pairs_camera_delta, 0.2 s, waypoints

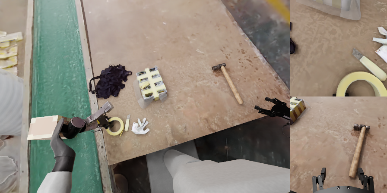R 586 36 597, -44 -44 78, 83 -53 17, 71. L -219 151 757, 37 6 93, 62 72 -29, 20. Camera 778, -5 -34 -94

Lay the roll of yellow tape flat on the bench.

L: position x=+7 y=-21 z=-44 rotation rx=+0.1 ry=-0.3 rz=-0.2 grip=-20
